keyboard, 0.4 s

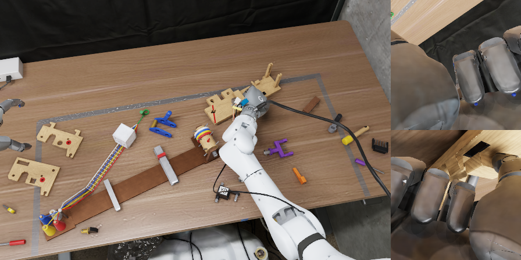R 158 1100 709, -26 87 42, -86 -1 -50, 23, tips -60 -147 231, -58 -179 232, -30 -145 134, -9 -147 130, 10 -154 122. L -442 816 434, 12 94 31, -25 -28 93, 95, tips -74 115 223, -77 229 222, -30 153 127, -9 155 123, 10 161 115. Camera 1131, 0 88 47, 100 0 0

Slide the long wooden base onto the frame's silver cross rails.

R> d3 r41 q4 x23
